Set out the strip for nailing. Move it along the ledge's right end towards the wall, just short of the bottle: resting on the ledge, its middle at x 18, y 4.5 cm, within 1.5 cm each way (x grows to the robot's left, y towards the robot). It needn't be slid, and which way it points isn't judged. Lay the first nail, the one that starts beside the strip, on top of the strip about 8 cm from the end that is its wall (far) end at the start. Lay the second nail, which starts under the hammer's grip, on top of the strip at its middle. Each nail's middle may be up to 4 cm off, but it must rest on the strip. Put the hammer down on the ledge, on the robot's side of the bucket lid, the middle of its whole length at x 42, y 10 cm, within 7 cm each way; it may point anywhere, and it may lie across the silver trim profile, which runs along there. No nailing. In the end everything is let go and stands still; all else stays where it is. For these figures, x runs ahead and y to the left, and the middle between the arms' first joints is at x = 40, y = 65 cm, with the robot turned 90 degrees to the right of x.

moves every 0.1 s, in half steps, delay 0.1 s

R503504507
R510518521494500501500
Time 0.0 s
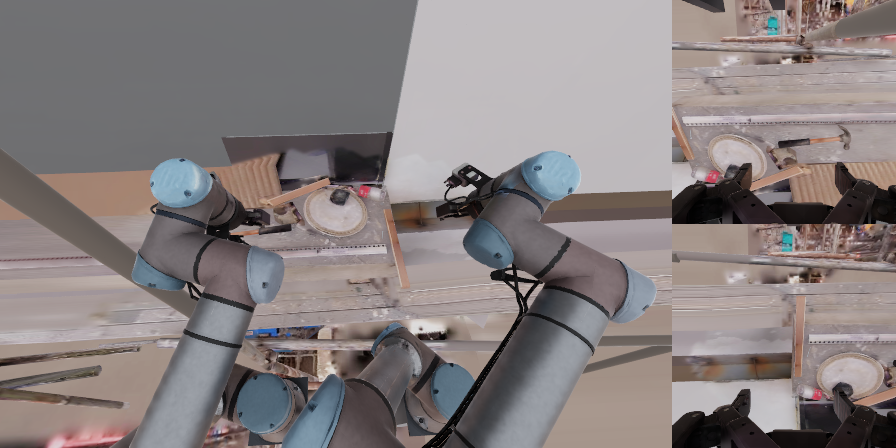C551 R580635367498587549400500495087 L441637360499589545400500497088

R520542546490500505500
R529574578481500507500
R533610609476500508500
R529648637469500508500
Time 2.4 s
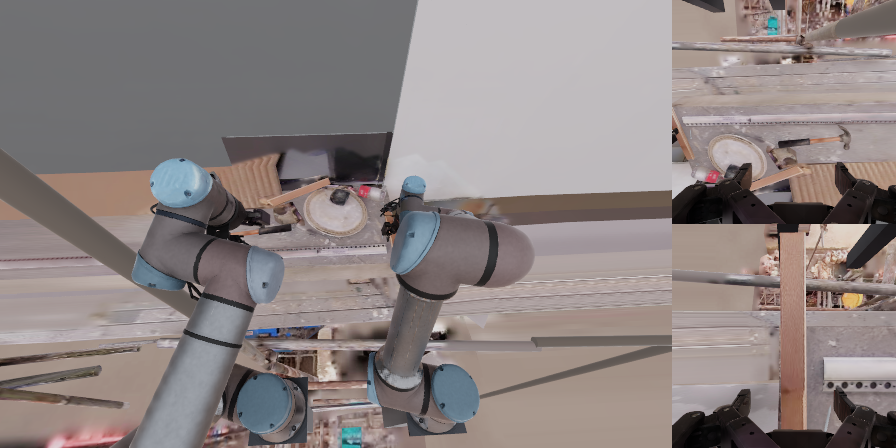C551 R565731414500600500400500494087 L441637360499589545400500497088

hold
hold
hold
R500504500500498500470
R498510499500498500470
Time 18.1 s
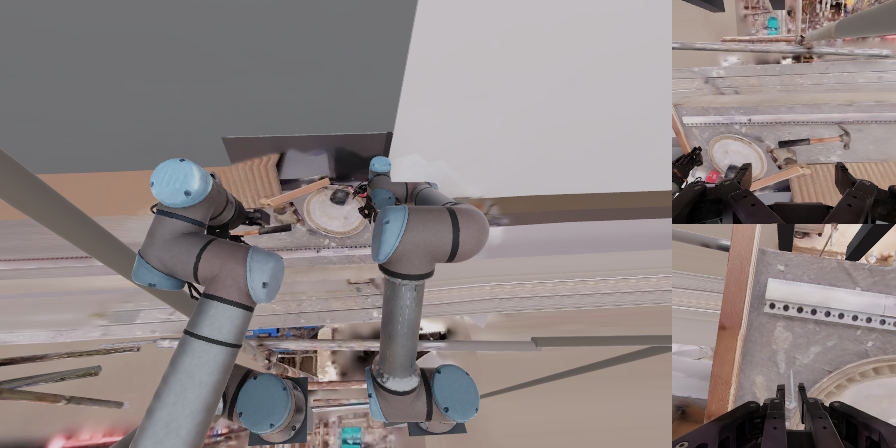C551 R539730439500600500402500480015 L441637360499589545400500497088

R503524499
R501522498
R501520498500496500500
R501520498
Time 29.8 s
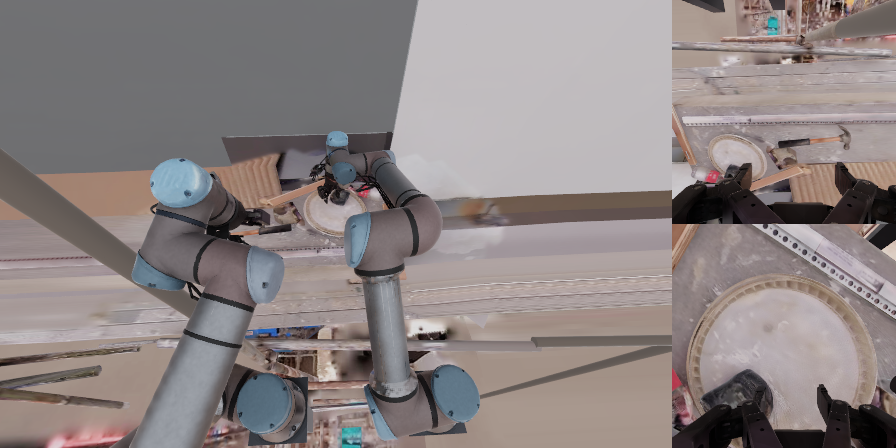C551 R491716458491600503420494441057 L441637360499589545400500497088

R245532461509416513500
R206538436511402516500
R284530445507428512500
R250534419510416514500
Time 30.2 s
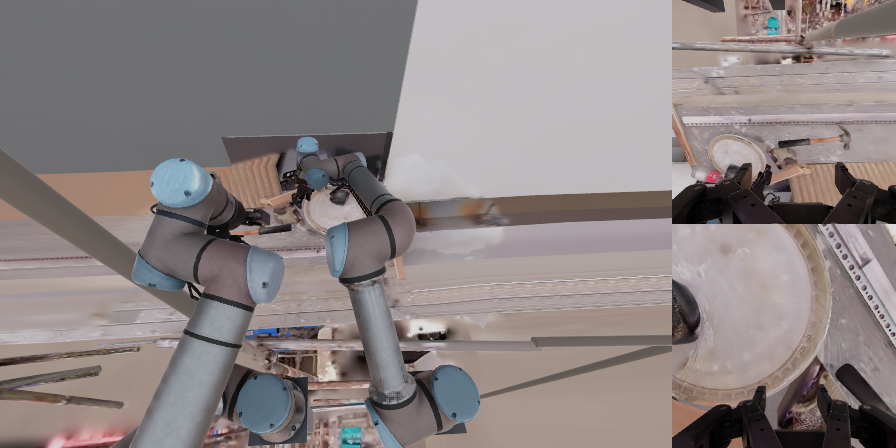C551 R459719454484599502448493415057 L441637360499589545400500497088

R229538396512408515500
R280532410509426513500
R271534394510422514500
R285534387509426513500
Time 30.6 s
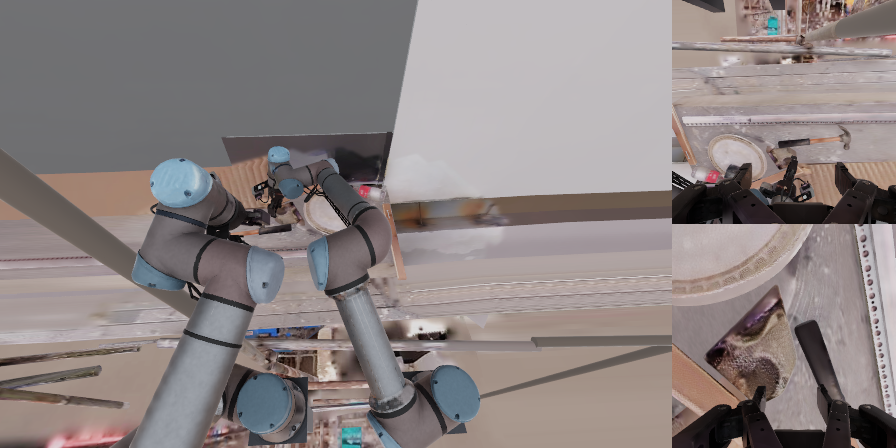C551 R433722445479598500476495403057 L441637360499589545400500497088

R303532389509430513500
R341528403508444510500
R392520431506460506500
R435514456502476504500
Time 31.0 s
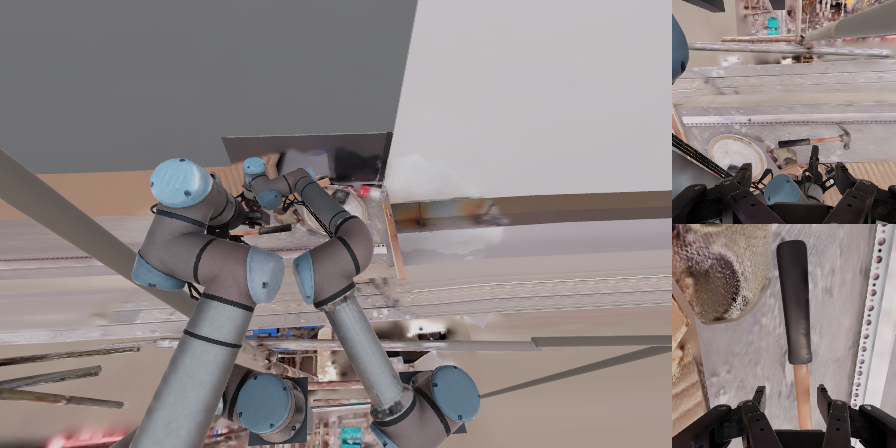C551 R406726432474596497508499400057 L441637360499589545400500497088

R466508476501488503500
R483506486500494500500
R491506492
R496504495
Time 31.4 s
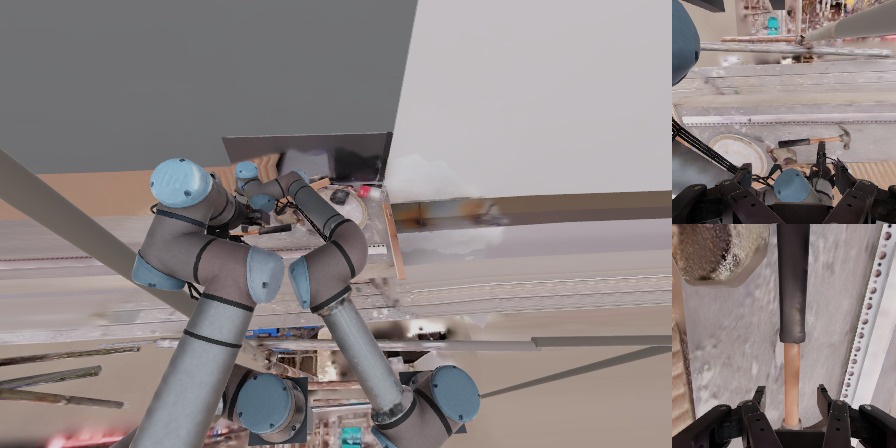C551 R401727428473596496515500401057 L441637360499589545400500497088

R497504498
hold
hold
hold
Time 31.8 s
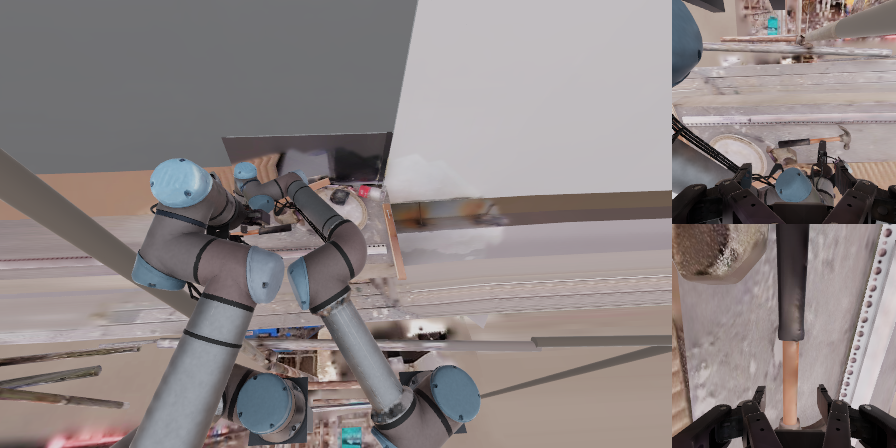C551 R400727428473596496516500401057 L441637360499589545400500497088

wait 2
R498508499
R496516500
R494524498
R492526497
R492526497
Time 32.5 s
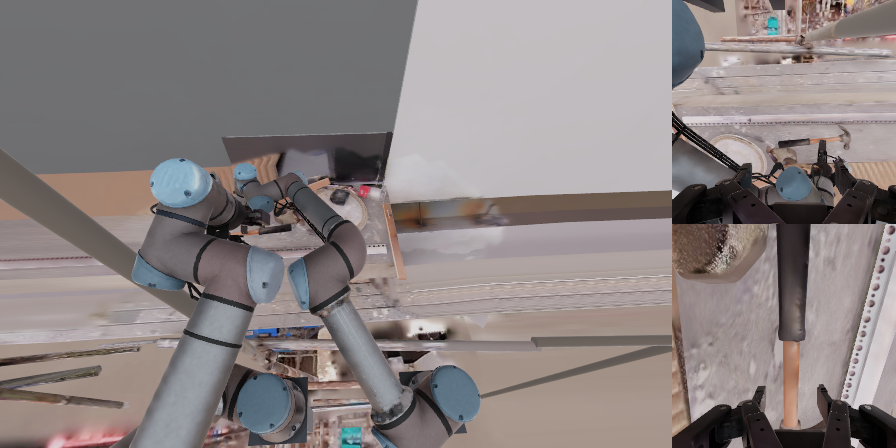C551 R400729428473596496516500401057 L441637360499589545400500497088

R492524497
R492524497
R492522497
R492520497
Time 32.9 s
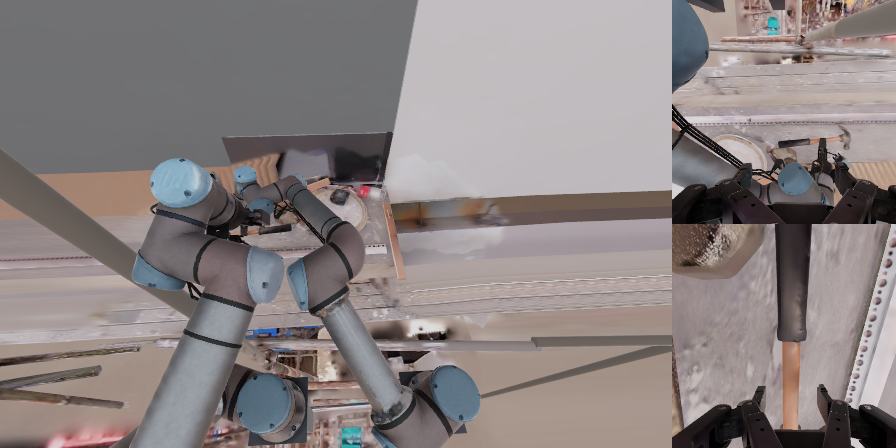C551 R399732427473596495516500401057 L441637360499589545400500497088

R492518497
R494516498
R496512500
R496512500
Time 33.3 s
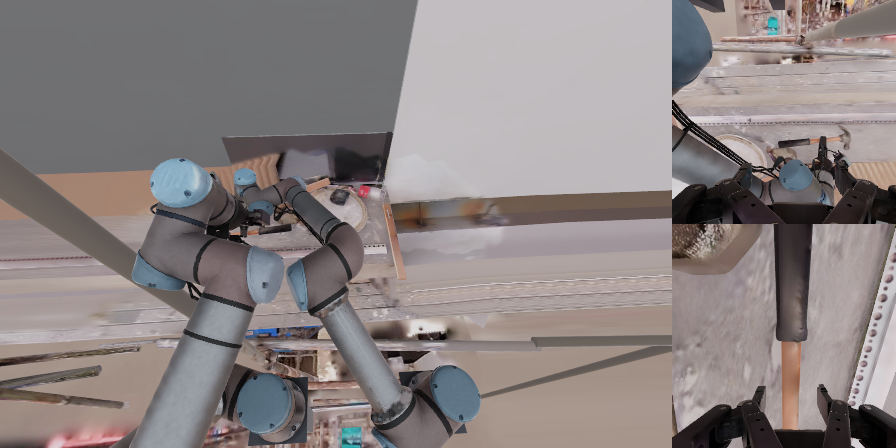C551 R398734427473596495516500401057 L441637360499589545400500497088

R496510500
R496510500
R496510500
R496510500
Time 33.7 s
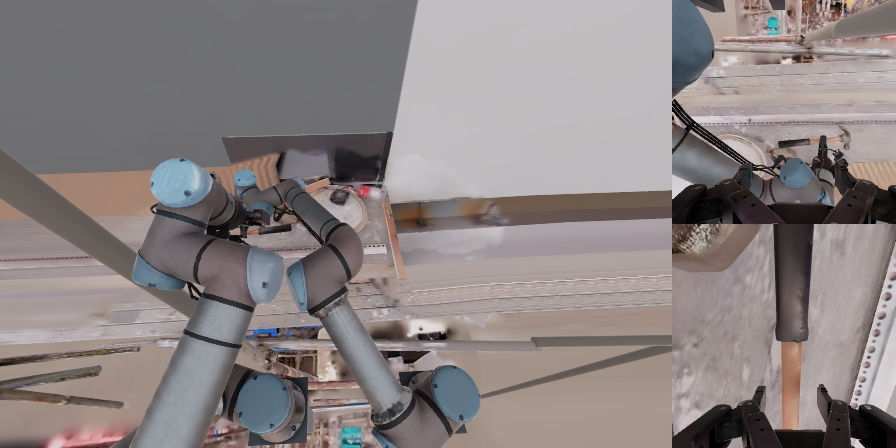C551 R398736427473596495516500401057 L441637360499589545400500497088

R496508500
R496508500
R497508501
R497508501
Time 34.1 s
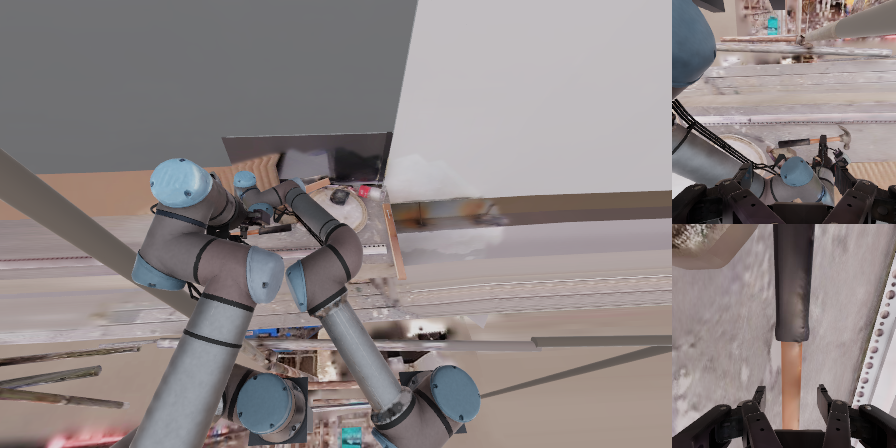C551 R397737427473596495516500401057 L441637360499589545400500497088

R497508501
R496508500
R496506500
R496506500
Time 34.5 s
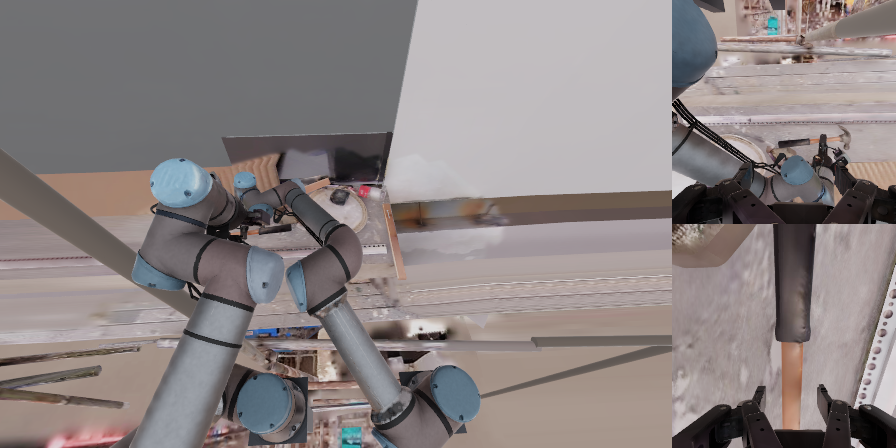C551 R397738427473596495516500401057 L441637360499589545400500497088

R497506498
R498506499
R498504499
hold
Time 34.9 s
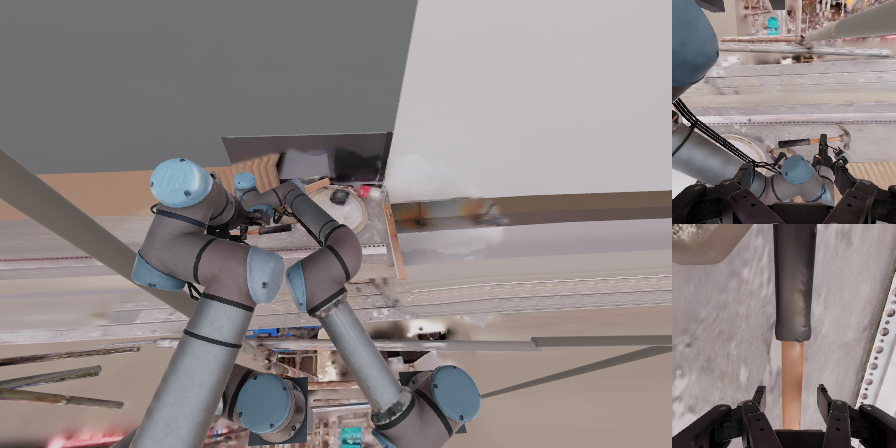C551 R397738427473596496516500401057 L441637360499589545400500497088

hold
hold
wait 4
R500500500500500500460
R500500500500500500460
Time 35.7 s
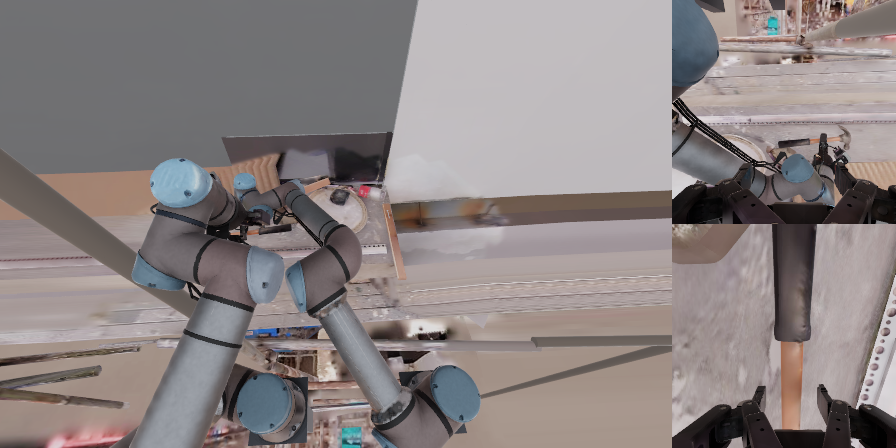C551 R397739427473596496516500401057 L441637360499589545400500497088

R500500500500500500460
hold
R500500500500500500460
R500500500500500500466
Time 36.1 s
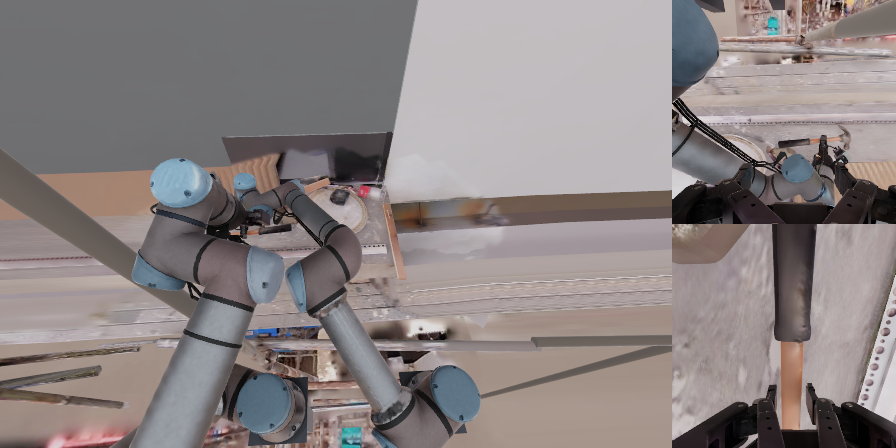C551 R397739427473596496516500401031 L441637360499589545400500497088

R500500500500500500470
R500500500500500500470
R501486498500500500470
R502472497
R509452489
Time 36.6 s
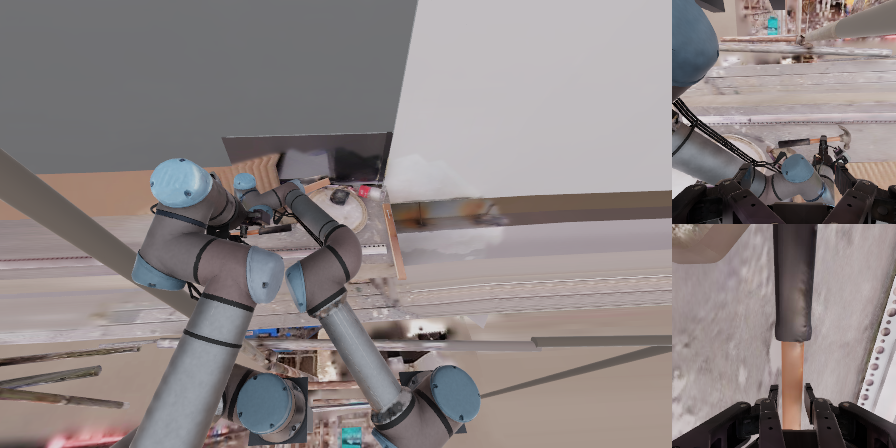C551 R397739427473596496516500401030 L441637360499589545400500497088

R514432483
R522412469
R532402457
R546392435
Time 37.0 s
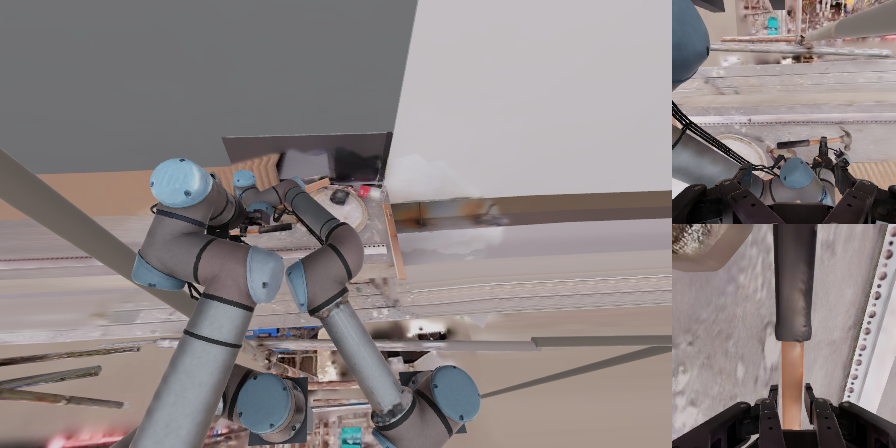C551 R398733424474596495516499401030 L441637360499589545400500497088

R559384419
R548406431
R535432449
R521458471
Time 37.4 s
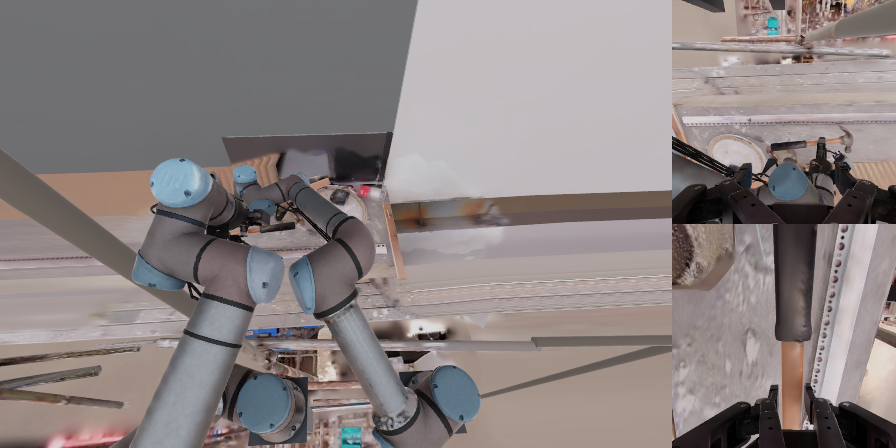C551 R404722416474596495516499401030 L441637360499589545400500497088

R509474487
R503482495
R500486500
R499488502
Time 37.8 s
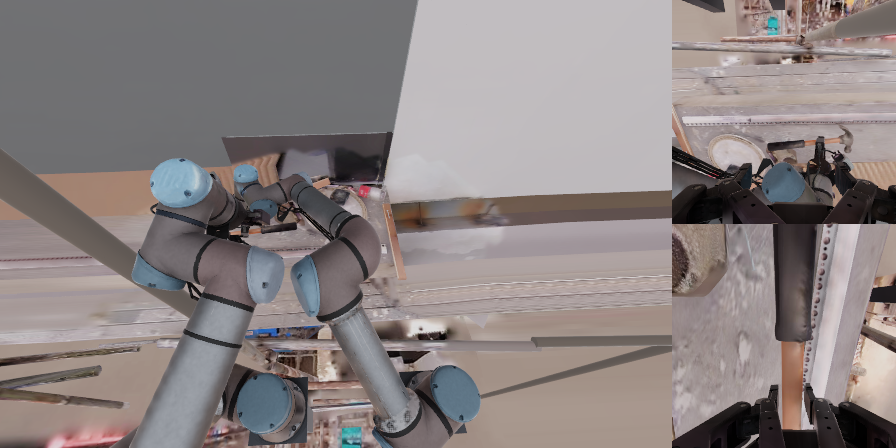C551 R406719413474596495516499401030 L441637360499589545400500497088

R499492502
R499496502
hold
hold
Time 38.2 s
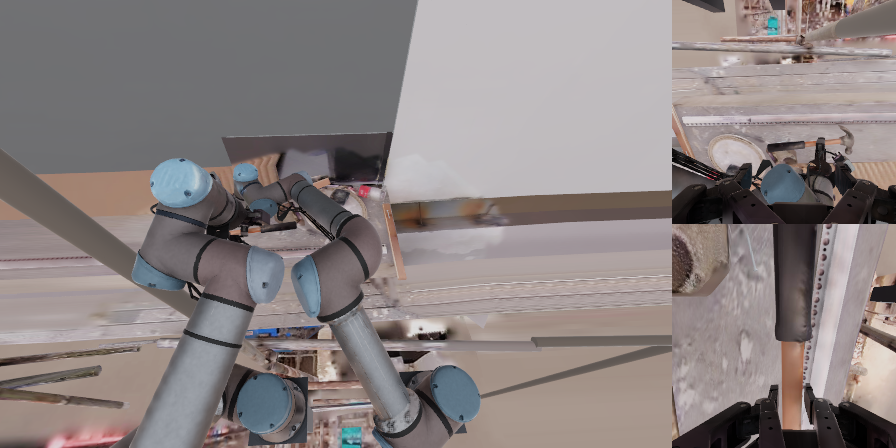C551 R406717413473596496516500401030 L441637360499589545400500497088

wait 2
R513504506
R553510517498502499490
R611518530496504500490
R681526544492506497490
R743532543490508496490
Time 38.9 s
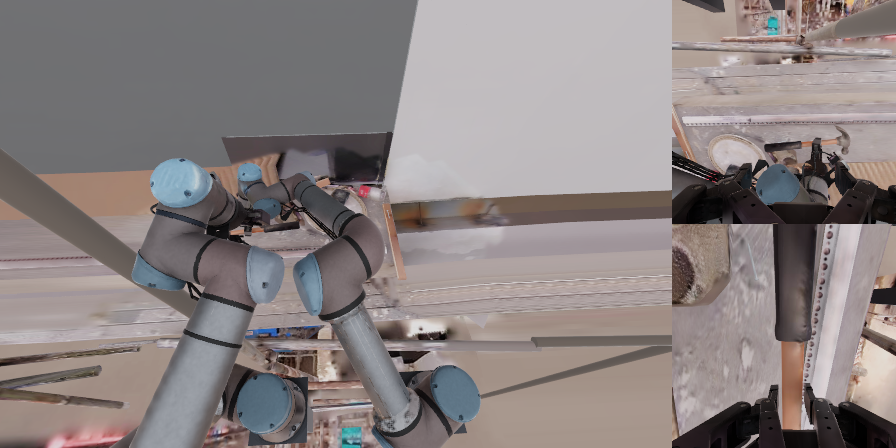C551 R411718415474596495515499401030 L441637360499589545400500497088

R705528531492508497490
R738534517489508498490
R761538496489510498490
R712532491491508499490
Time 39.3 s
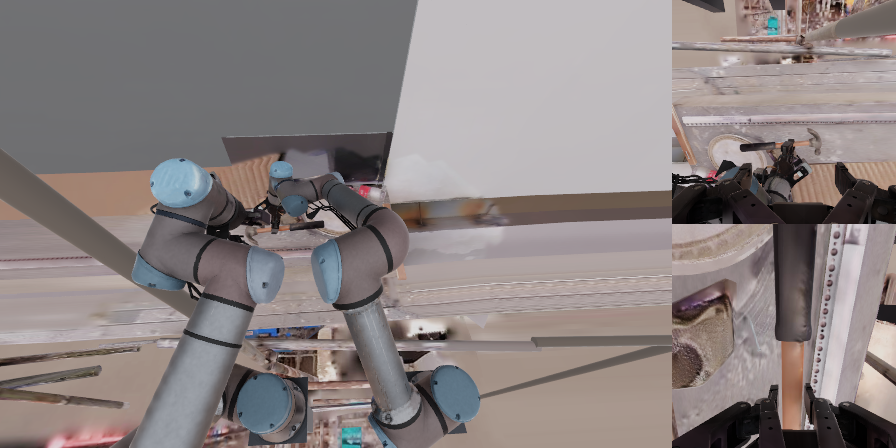C551 R438722420475596493512496401030 L441637360499589545400500497088

R731536472490508501490
R733538451490508501490
R732540434489510502490
R712538428489508502490
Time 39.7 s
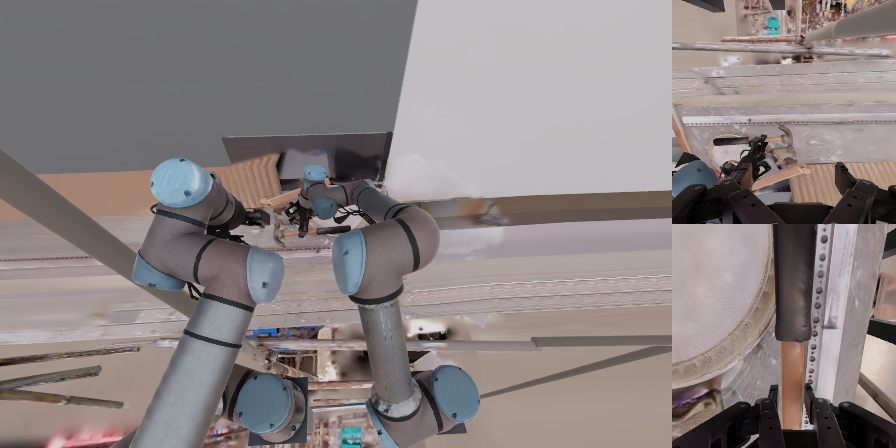C551 R466726417475596490509492401030 L441637360499589545400500497088

R665530434492508502490
R608520453494504501490
R563512469
R532506483
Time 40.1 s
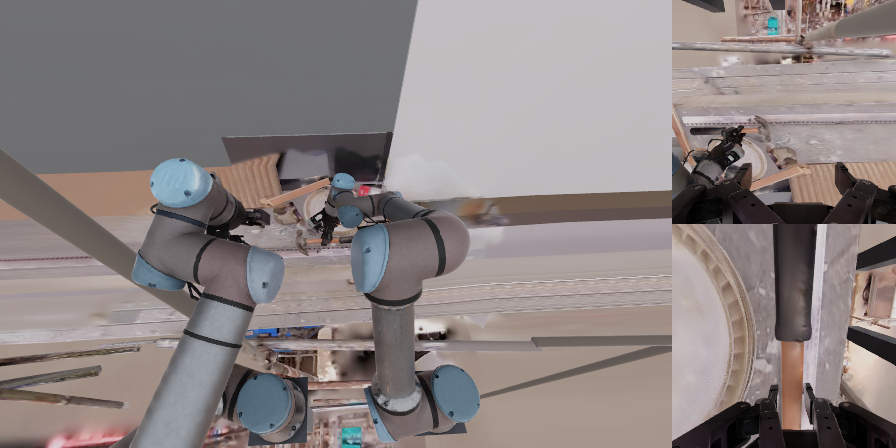C551 R487730410474596487505488401030 L441637360499589545400500497088

R515504491
R508502495
R505502496
hold
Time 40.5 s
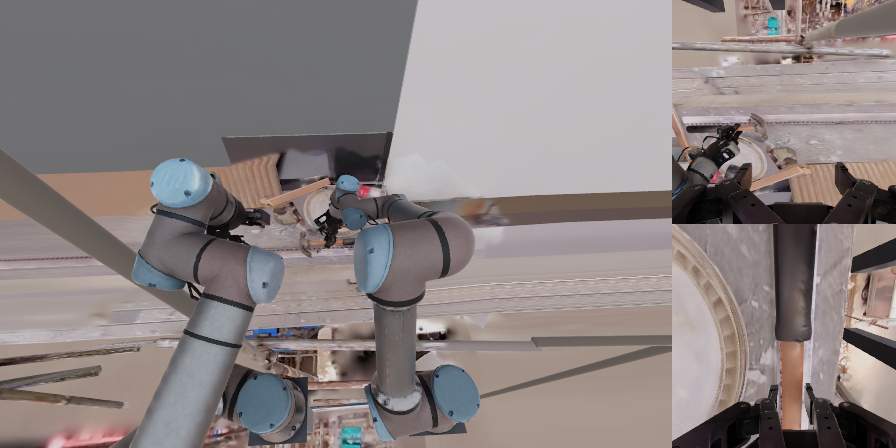C551 R490730409474596487505488401030 L441637360499589545400500497088

hold
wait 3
R499510502
R499522502
R499526502
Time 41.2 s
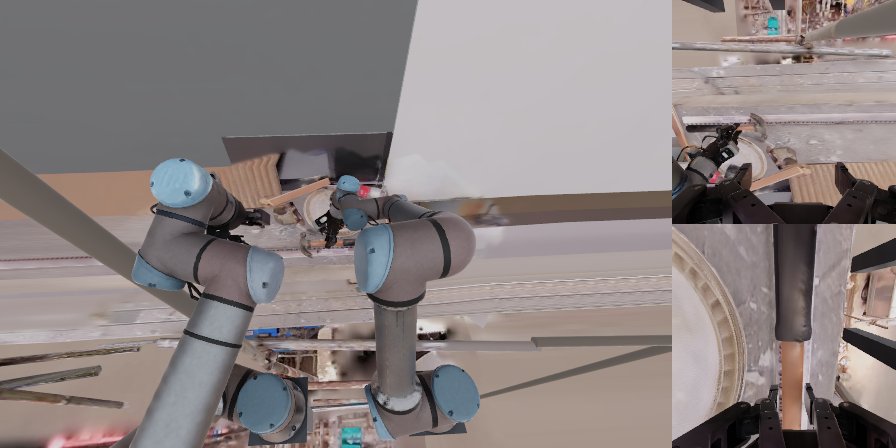C551 R490731408473595487505488401030 L441637360499589545400500497088

R500538500
R500542500
R500534500
R499526497
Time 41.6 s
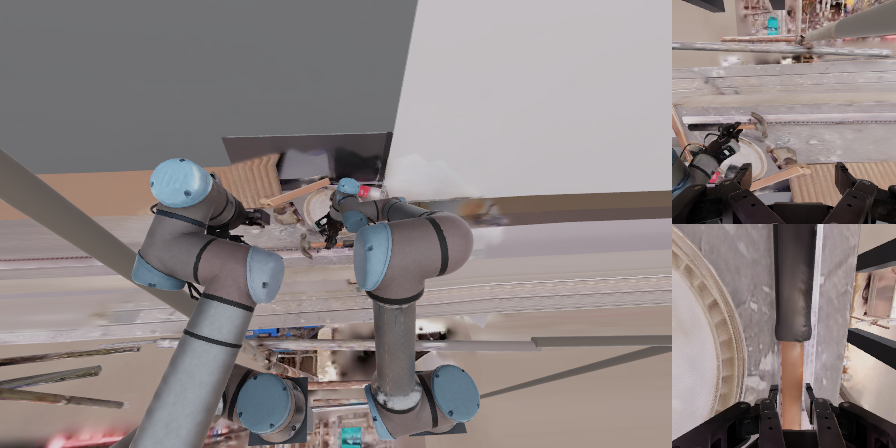C551 R490734409473595487505488401030 L441637360499589545400500497088

R499518497500500500520
R499512497500500500520
R501508498500500500520
R500506500500500500520
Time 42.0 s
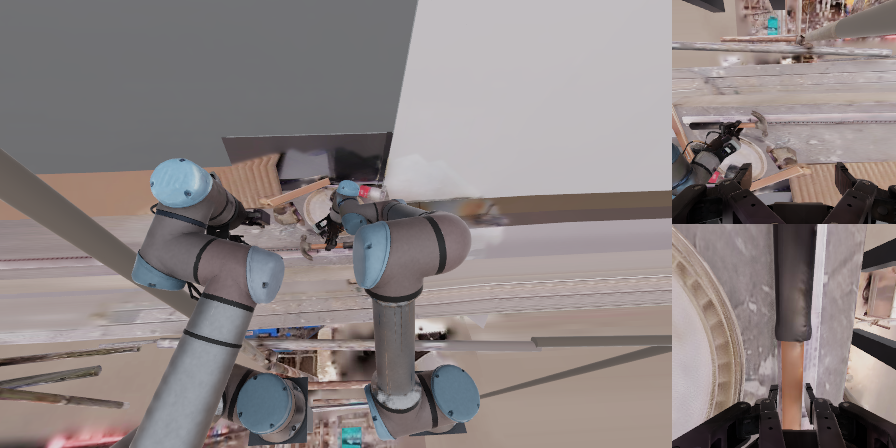C551 R490736408473595487505488401030 L441637360499589545400500497088

R498488499500500500519
R497472498498500499505
R492448497
R484424499
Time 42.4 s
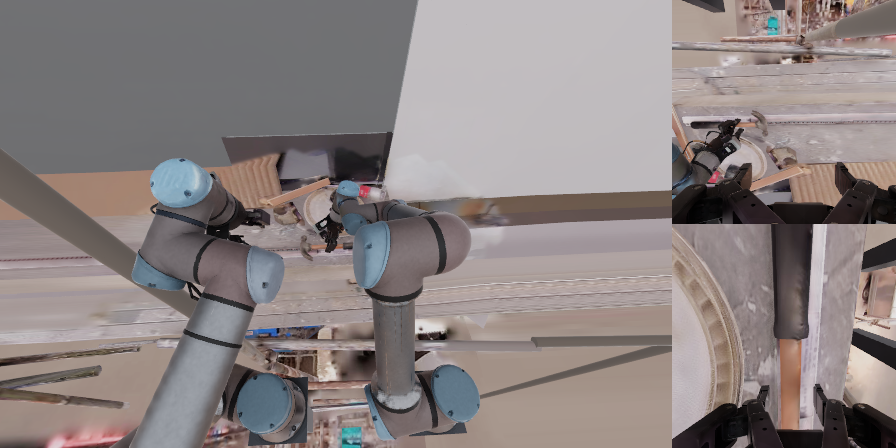C551 R490736408473595487505488401049 L441637360499589545400500497088

R471406498500500500466
R461394499500500500466
R465414499500500500466
R472436499
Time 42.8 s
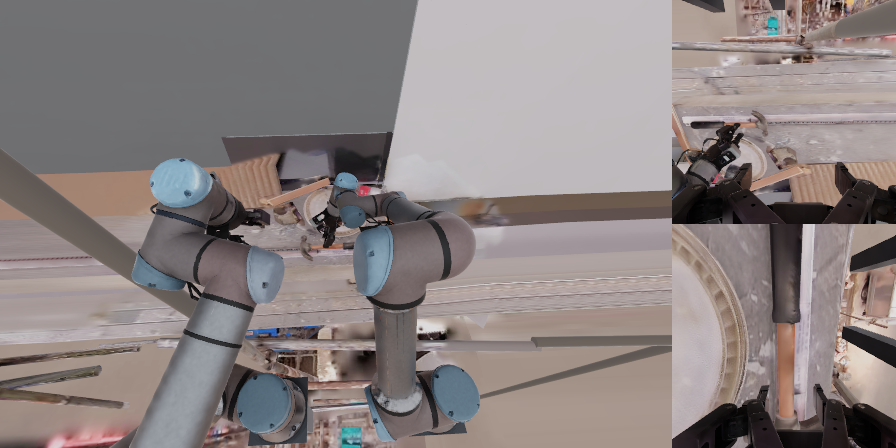C551 R487726408473595487505487401045 L441637360499589545400500497088

R484462499500500500475
R491478499500500500490
R496486500
R496492500
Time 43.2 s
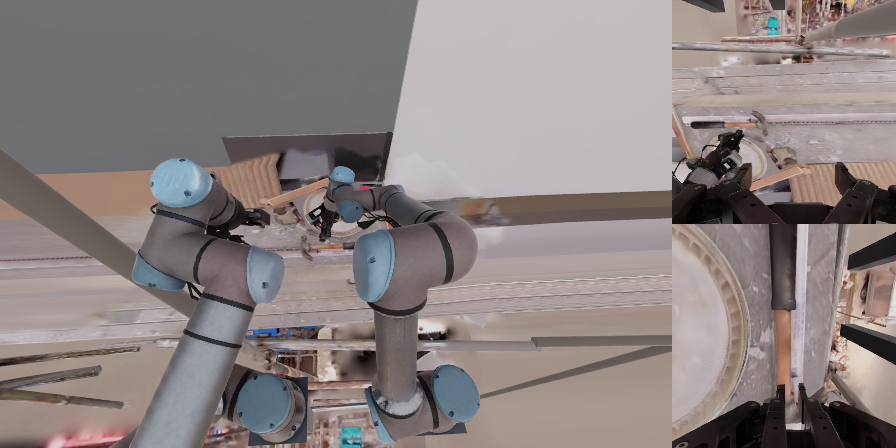C551 R485721408473595486505487401015 L441637360499589545400500497088

R498494499
R498496499
hold
hold
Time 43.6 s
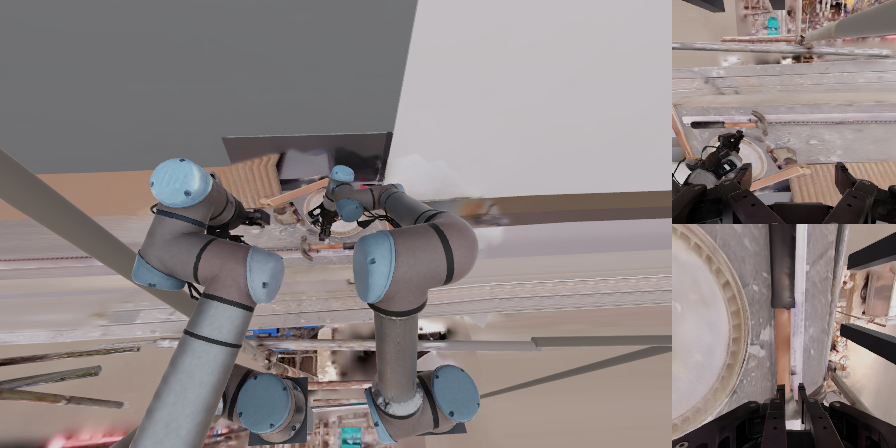C551 R484720408473595486505487401015 L441637360499589545400500497088

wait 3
R495502508501498498500
R475504532504492493500
R444508562508484488500
R409516591513474480500
R371522613516466475500
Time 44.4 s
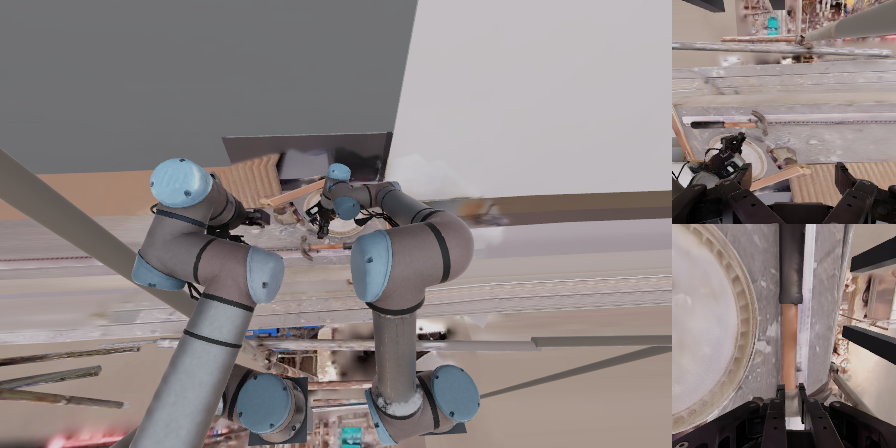C551 R482719411476596487508489401015 L441637360499589545400500497088

R343528620519460470500
R323532615522458469500
R319536598522458469500
R335534577520464472500
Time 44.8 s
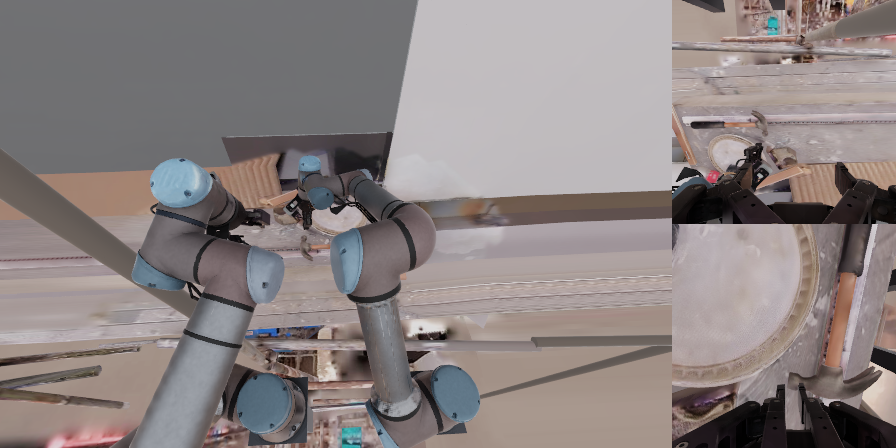C551 R465722426488599492522495403015 L441637360499589545400500497088

R370530552517472477500
R411522531511482486500
R447516516505488492500
R474510507503494495500
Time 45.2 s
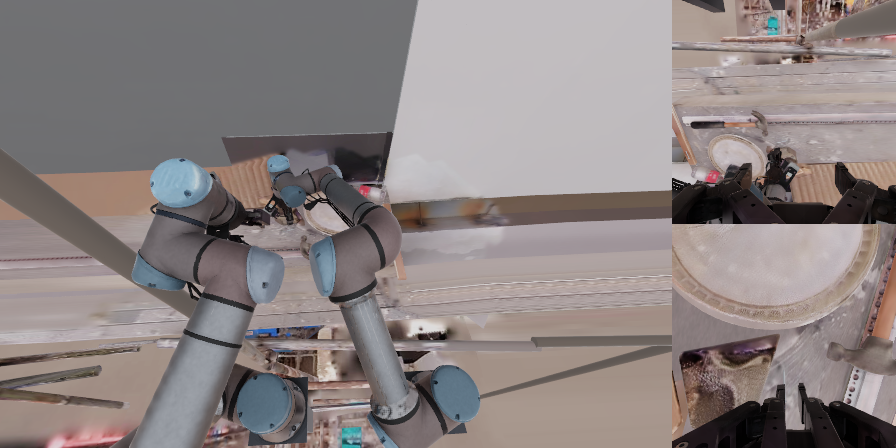C551 R448725433499600499534499406015 L441637360499589545400500497088

R489508502
R496506500
R498506499
R500504500
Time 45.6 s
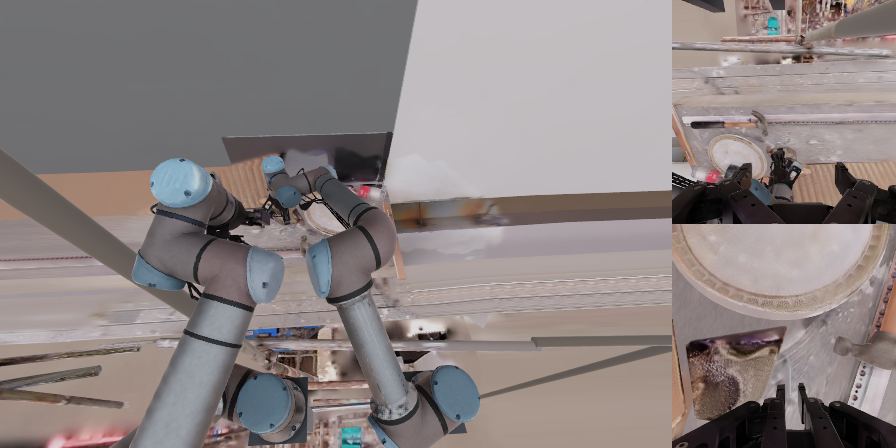C551 R445726434500600500535500406015 L441637360499589545400500497088

hold
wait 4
R500510500
R502520501
R503528499
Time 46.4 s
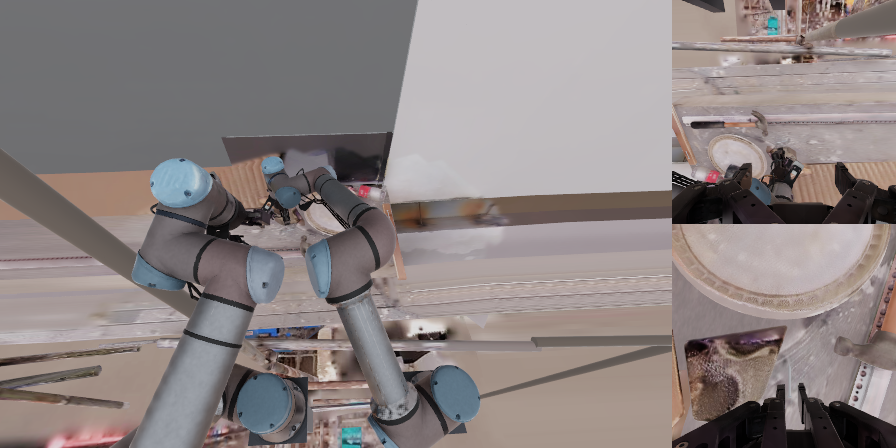C551 R445726434500600500536500407015 L441637360499589545400500497088

R503530499
R503530499
R502530501
R502530501
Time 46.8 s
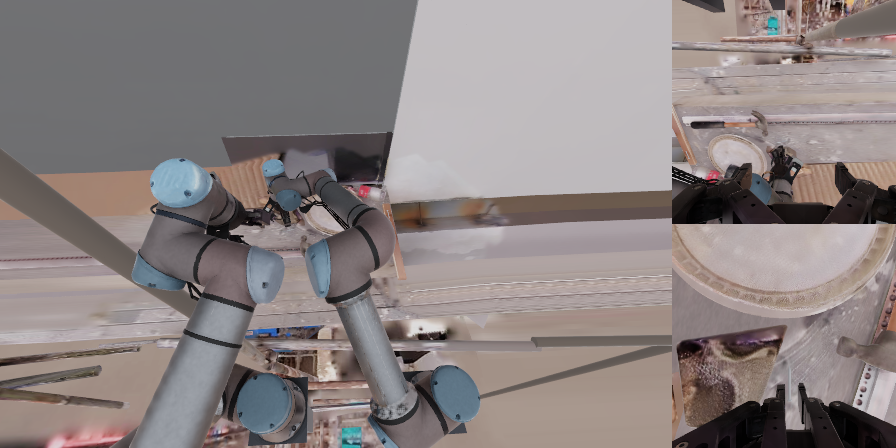C551 R445729434500600500536500407015 L441637360499589545400500497088

R502528501
R502526501
R502524501
R502522501
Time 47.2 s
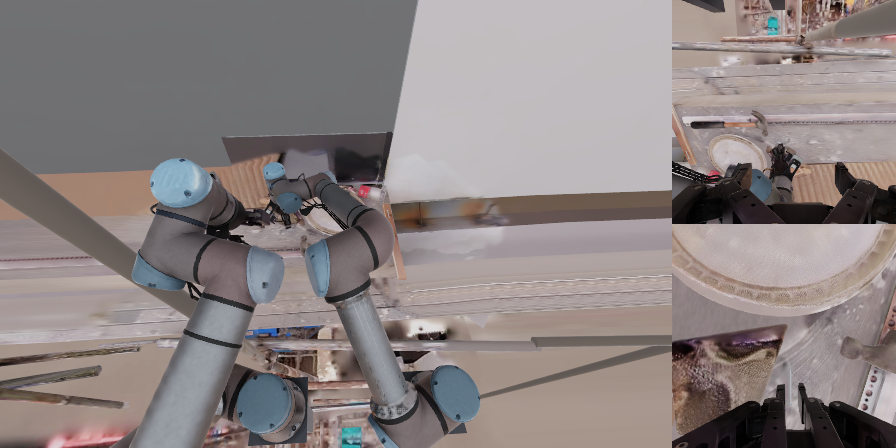C551 R445733434500600500536500407015 L441637360499589545400500497088

R502518501
R502516501
R502516501
R502514501
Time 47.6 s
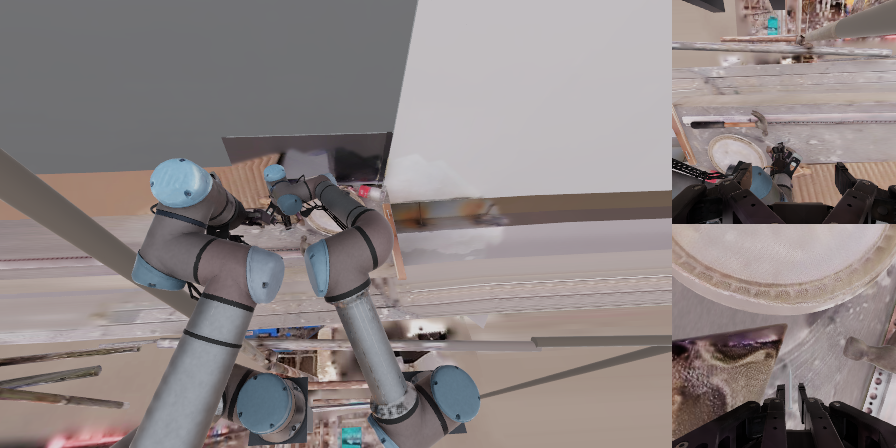C551 R446735434500600500536500407015 L441637360499589545400500497088

R502514501
R502514501
R502512501
R502512501
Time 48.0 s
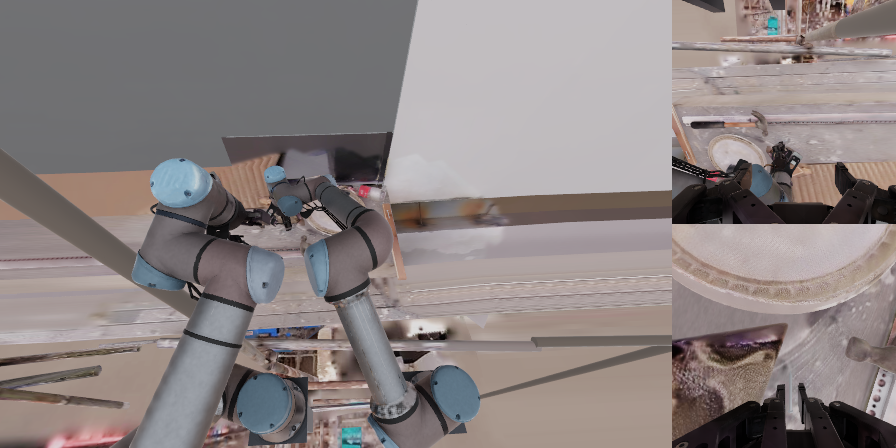C551 R446736434500600500536500407015 L441637360499589545400500497088

R502510501
R502510501
R502510501
R502510501
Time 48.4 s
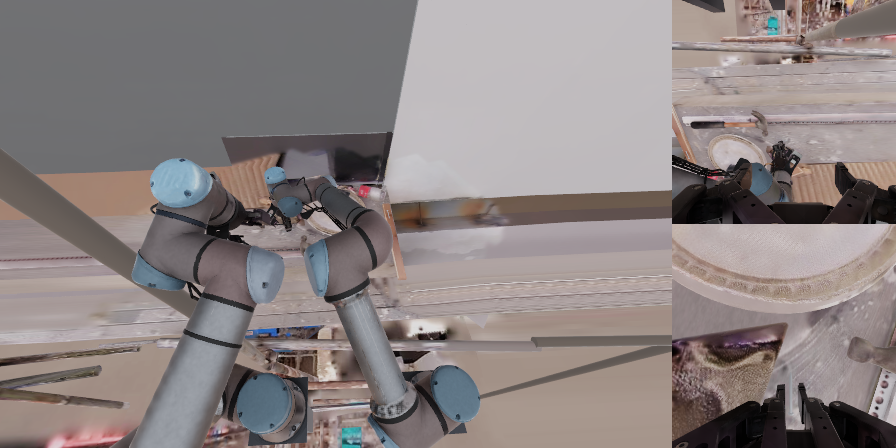C551 R446738434500600500536500407015 L441637360499589545400500497088

R502510501
R502510501
R502510501
R502510501
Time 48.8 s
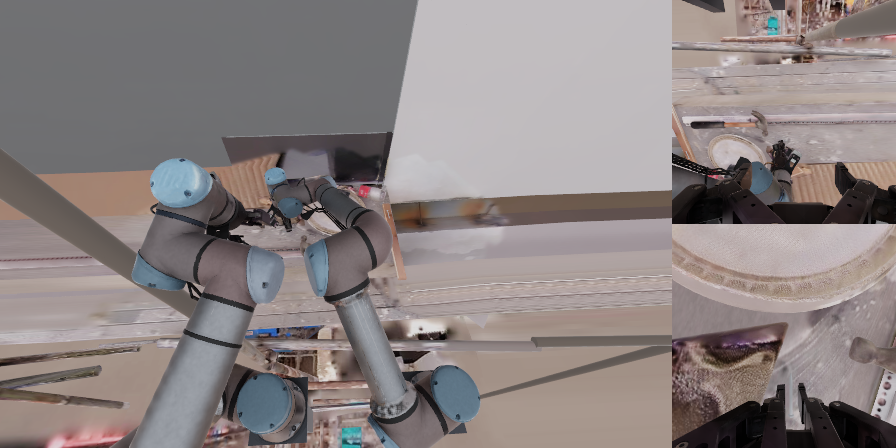C551 R446738434500600500536500407015 L441637360499589545400500497088

R502508501
R502506501
R502506501
R502504501
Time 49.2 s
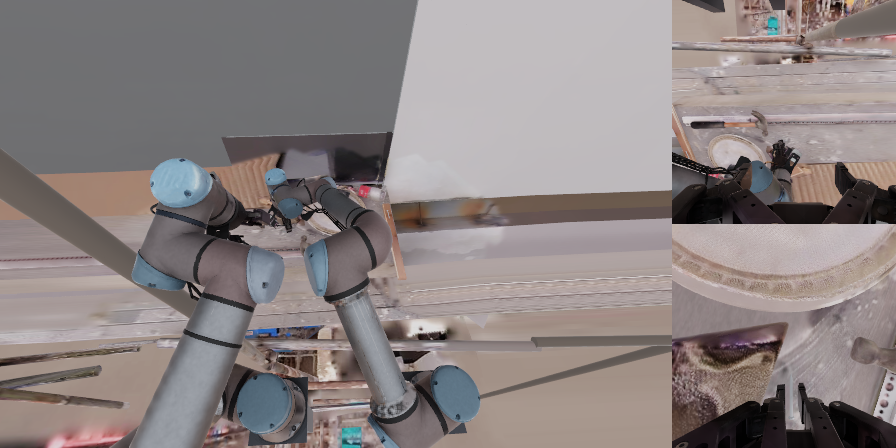C551 R446739434500600500536500407015 L441637360499589545400500497088

hold
hold
hold
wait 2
R498500499500500500484
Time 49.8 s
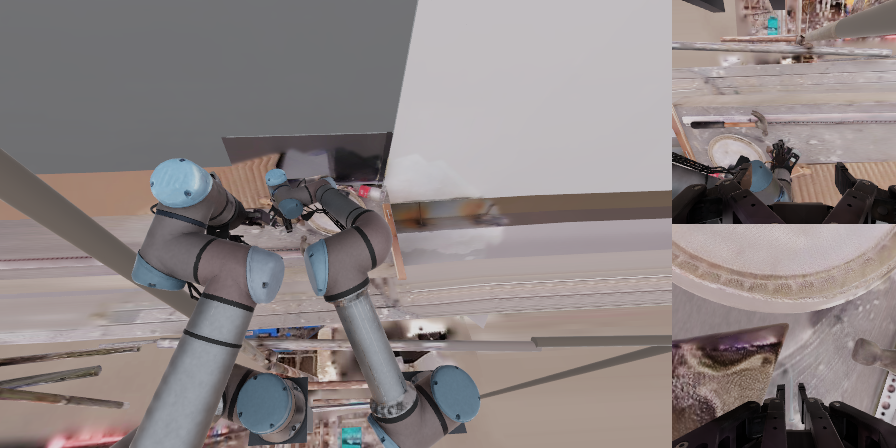C551 R446740434500600500535500407015 L441637360499589545400500497088

R498500499500500500484
R498500499500500500484
hold
R498500499500500500492
